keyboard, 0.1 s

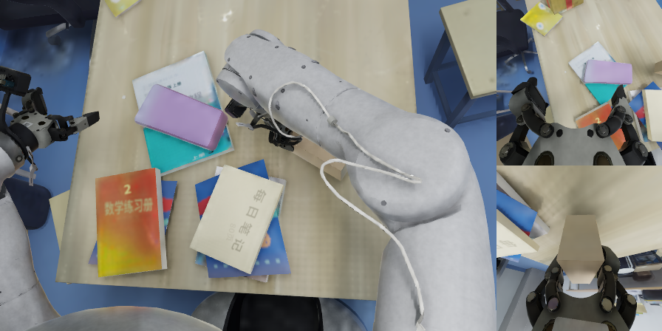R -68 780 269, 17 98 -12, 57 0 82, 60. L -496 638 315, 30 59 75, 94 -2 -35, 121. Camera 869, -21 94 25, 98 22 0

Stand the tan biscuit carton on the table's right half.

R> x41
